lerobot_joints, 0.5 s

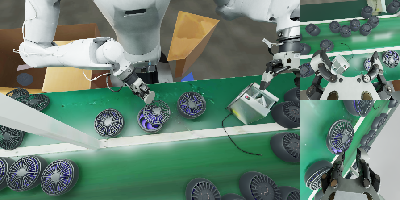R joints -61 -52 25 -130 -116 -51 44, 302 21 161, 47 52 -71, 46 54 70, 35. L joints 99 -48 -129 -127 30 -4 -68, 415 423 347, 81 -10 -58, -12 -99 1, 121. Camera 568 -9 724, -42 6 -90, 13 99 0
{"right_j1.pos": -60.5, "right_j2.pos": -52.3, "right_j3.pos": 25.0, "right_j4.pos": -130.2, "right_j5.pos": -115.8, "right_j6.pos": -51.5, "right_j7.pos": 44.1, "right_grip.pos": 29, "left_j1.pos": 99.1, "left_j2.pos": -48.3, "left_j3.pos": -128.9, "left_j4.pos": -126.8, "left_j5.pos": 30.0, "left_j6.pos": -4.2, "left_j7.pos": -68.2, "left_grip.pos": 100}

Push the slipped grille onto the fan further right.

{"right_j1.pos": -56.9, "right_j2.pos": -71.7, "right_j3.pos": 17.9, "right_j4.pos": -116.1, "right_j5.pos": -106.6, "right_j6.pos": -52.1, "right_j7.pos": 60.9, "right_grip.pos": 28, "left_j1.pos": 99.2, "left_j2.pos": -48.2, "left_j3.pos": -128.9, "left_j4.pos": -126.8, "left_j5.pos": 29.9, "left_j6.pos": -4.1, "left_j7.pos": -68.0, "left_grip.pos": 100}
